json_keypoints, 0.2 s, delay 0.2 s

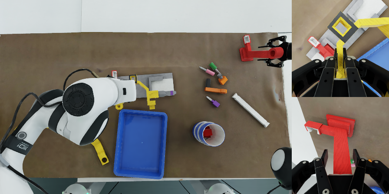R 765 -572 95, 25 53 -81, -93 -9 -35, 58. L 579 93 202, 25 -15 -96, -69 -72 -6, 11. Camera 459 2 858, 12 0 -99, -1 -100 0
{"right": {"points": [735.3, -634.7, 192.5, 801.6, -568.1, 108.4, 728.6, -575.2, 81.4]}, "left": {"points": [548.8, 110.8, 316.6, 567.9, 81.2, 200.8, 589.4, 103.9, 202.8]}}

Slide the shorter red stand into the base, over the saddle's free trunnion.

{"right": {"points": [736.3, -631.5, 184.1, 802.8, -564.7, 100.2, 729.5, -571.7, 73.1]}, "left": {"points": [548.9, 110.7, 316.7, 571.7, 85.2, 201.2, 585.5, 99.7, 202.5]}}
